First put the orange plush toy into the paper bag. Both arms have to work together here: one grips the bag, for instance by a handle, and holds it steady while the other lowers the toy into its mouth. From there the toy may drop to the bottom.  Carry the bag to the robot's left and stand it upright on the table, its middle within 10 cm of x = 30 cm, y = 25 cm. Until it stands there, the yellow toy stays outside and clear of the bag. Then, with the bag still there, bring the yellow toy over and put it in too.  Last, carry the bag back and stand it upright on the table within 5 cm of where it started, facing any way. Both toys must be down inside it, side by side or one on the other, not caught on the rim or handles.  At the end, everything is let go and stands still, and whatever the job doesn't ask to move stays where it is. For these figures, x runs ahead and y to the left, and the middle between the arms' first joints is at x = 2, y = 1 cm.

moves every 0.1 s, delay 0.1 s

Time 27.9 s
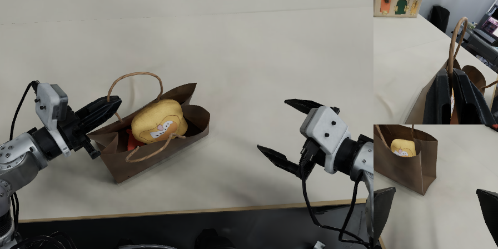C576 R537686298423542548554502584081e575680234 L477683307581514557557456430003e428698247

R502500500 L502501498
L502501498
L502501498
L501501498
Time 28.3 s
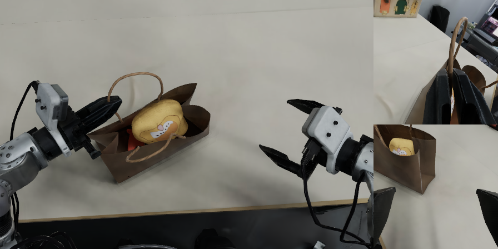C576 R538686298424543549555502584081e575680233 L477684307581514557556456430003e428698247

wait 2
L501501499500500500518
L500501499500500500518
L499498501501499500513
L499493503
L499494502
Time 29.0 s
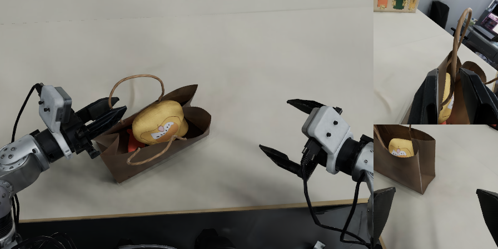C576 R538686298424543549555502584081e575680233 L478685306582516555556456430020e428698247

L499495502
L500496501
L483496490500498500524
L466495479500497500524
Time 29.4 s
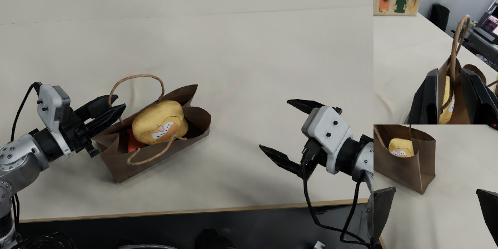C576 R538686298424543549555502584081e575680233 L477684307581515557557457430025e428698246

L456495470500492500532
L455494469501487499520
L464494474502487499529
L471493481503489500520
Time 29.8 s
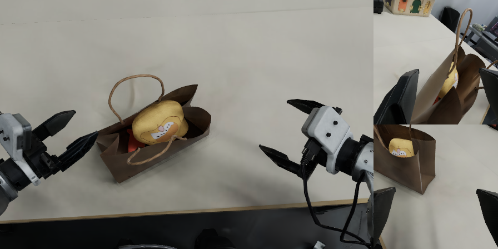C576 R538686298424543549555502584081e575680233 L462684297573516566565456438066e423697233

L485496489501494500511
L493499494
L499501497
L500503498
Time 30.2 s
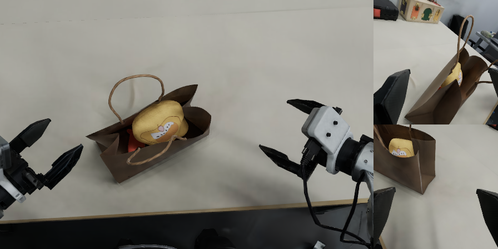C576 R538686298424543549555502584081e575680233 L457682294568514572570458442081e423698226

L500503498
L500504499
L500503499
hold
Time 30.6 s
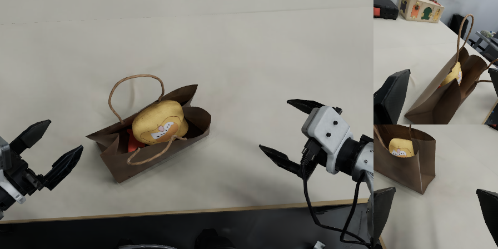C576 R538686298424543549555502584081e575680233 L457682293568514572570457442081e423698226

hold
hold
hold
hold
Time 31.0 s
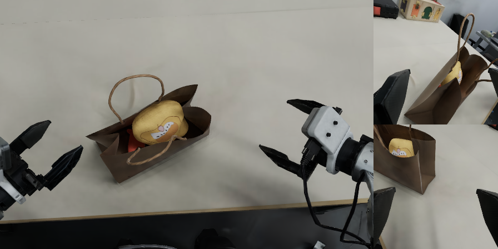C576 R538686298424543549555502584081e575680233 L456683293568515572570457443081e423698226

hold
hold
hold
hold
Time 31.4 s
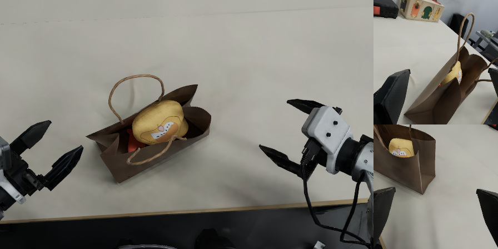C576 R538686298424543549555502584081e575680233 L457683293568515572570457443081e423698226

hold
hold
hold
hold
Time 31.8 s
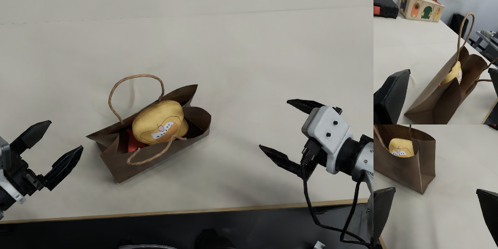C576 R538686298424543549555502584081e575680233 L457683293568515572570457443081e423698226

hold
hold
hold
hold
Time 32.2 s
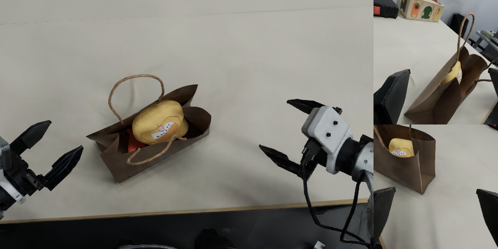C576 R538686298424543549555502584081e575680233 L457683293568515572570457443081e423698226

done
